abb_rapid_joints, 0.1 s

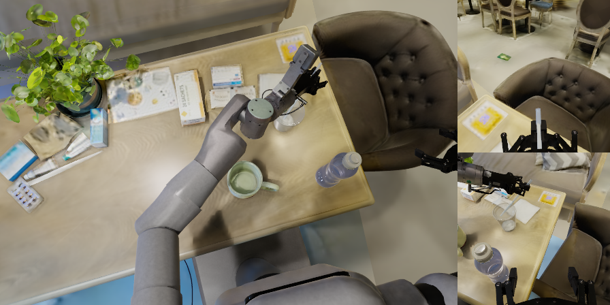R joints -52 30 76 -127 33 45 67, 260 -429 309, 75 32 -58, 39 -92 1, 70. L joints -57 -5 68 -58 -54 23 -3, 539 -273 204, 46 -81 -36, -85 -52 9, 5. Camera 187 62 1028, 23 -6 -97, -26 -96 0
T_ROB_R: MoveAbsJ [-52.4,30.4,76.2,-127.2,32.6,44.8,66.8], vmax, fine, tool0;
T_ROB_R: g_MoveTo 70.0;
T_ROB_L: MoveAbsJ [-57.0,-5.0,68.5,-57.9,-54.1,22.5,-2.6], vmax, fine, tool0;
T_ROB_L: g_MoveTo 4.9;

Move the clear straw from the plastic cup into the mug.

T_ROB_L: MoveAbsJ [-55.8,-2.4,69.9,-61.1,-54.9,17.9,-1.9], vmax, fine, tool0;
T_ROB_L: g_MoveTo 0.0;
